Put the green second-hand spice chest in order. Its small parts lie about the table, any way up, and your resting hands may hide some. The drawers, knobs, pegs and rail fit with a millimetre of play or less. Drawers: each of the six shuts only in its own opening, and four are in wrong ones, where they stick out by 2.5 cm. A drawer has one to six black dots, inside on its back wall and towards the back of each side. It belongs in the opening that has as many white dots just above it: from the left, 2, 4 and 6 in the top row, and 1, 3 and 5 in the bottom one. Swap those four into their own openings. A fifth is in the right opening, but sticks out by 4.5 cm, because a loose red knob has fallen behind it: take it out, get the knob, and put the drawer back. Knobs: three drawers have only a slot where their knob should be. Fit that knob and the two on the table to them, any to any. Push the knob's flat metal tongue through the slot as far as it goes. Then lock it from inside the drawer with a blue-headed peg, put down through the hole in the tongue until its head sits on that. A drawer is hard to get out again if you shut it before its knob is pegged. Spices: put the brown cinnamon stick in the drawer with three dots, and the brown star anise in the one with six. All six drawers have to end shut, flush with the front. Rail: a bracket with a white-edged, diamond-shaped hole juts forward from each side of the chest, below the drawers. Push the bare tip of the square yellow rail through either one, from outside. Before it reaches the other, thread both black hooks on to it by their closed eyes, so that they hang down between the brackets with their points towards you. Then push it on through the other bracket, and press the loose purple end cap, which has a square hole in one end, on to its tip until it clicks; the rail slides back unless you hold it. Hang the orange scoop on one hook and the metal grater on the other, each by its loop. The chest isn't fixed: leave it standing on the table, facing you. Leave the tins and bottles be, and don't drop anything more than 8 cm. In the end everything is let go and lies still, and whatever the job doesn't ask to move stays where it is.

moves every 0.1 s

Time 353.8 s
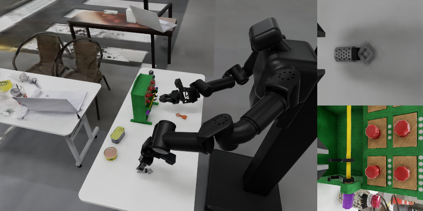C543 R500732513408534521522500598016e631698532 L474746395458591506487501401048e560648369

R479507507
R478505506
R483502504e481493505
R489501501e485493508
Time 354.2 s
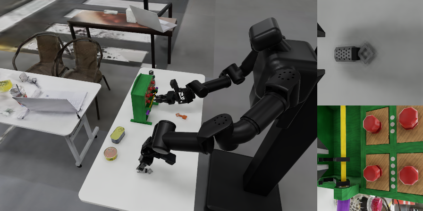C543 R494735515408534521523501597016e625697531 L474746395458591506487501401048e560648369

R492500502
R496499501500499500495
R499500500500500500495
R500500500500500500495
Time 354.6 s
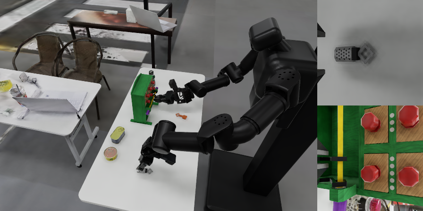C543 R492735516408534521522500598012e622695533 L474746395458591506487501401048e560648369

R500499500500500500495
R500500499500500500495
R500500499500500500495
R500500500500500500495
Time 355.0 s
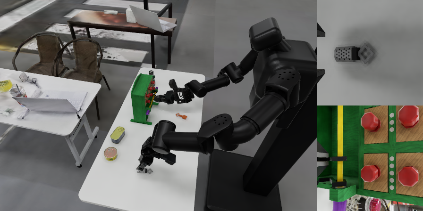C543 R492735516408534521522500598006e622695533 L474746395458591506487501401048e560648369

R500500500500500500495
R500500500500500500495
R499499499500500500509
R499498498
R498498492
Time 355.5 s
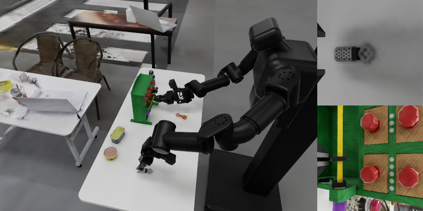C543 R492735515408534521522500597006e622695532 L474746395458591506487501401048e560648369

R497498487e491496502
R496499483e489495501
R495499484
R495499484
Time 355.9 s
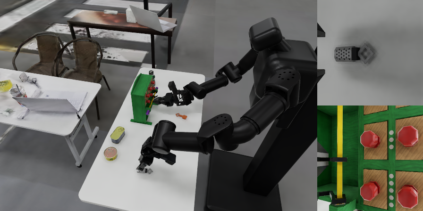C543 R491735509408534521522500597006e618694531 L474746395458591506487501401048e560648369

R495499482
R496499484
R497499486e490495499
R497499489e489494503
